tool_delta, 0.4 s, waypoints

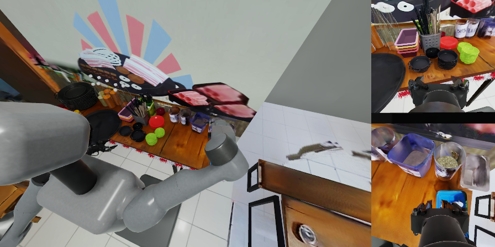R 214 857 523, 3 94 35, 100 -1 -7, 30. L -580 893 499, 43 59 68, 85 0 -53, 89. Camera 1018, 0 79 62, 100 0 0

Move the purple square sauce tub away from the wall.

R618383497480522527514
